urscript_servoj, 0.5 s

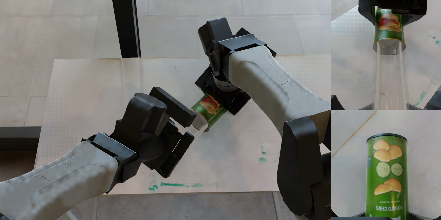R joints 17 133 112 -51 19 59, 491 -122 67, 38 -22 -90, -69 -72 -11, 65. L joints -32 102 60 -5 7 8, 352 7 75, 49 -47 -73, -68 -73 1, 54. Camera 42 8 763, 52 -1 -85, -1 -100 0
servoj([0.2920, 2.3292, 1.9623, -0.8889, 0.3274, 1.0305]) # right
rq_move(31) # right
servoj([-0.5646, 1.7797, 1.0413, -0.0949, 0.1292, 0.1342]) # left
rq_move(69) # left

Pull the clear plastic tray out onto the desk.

servoj([0.2914, 2.3315, 1.9616, -0.8813, 0.3318, 1.0299]) # right
rq_move(68) # right
servoj([-0.4892, 1.4591, 0.7349, -0.1018, 0.1952, 0.1953]) # left
rq_move(89) # left
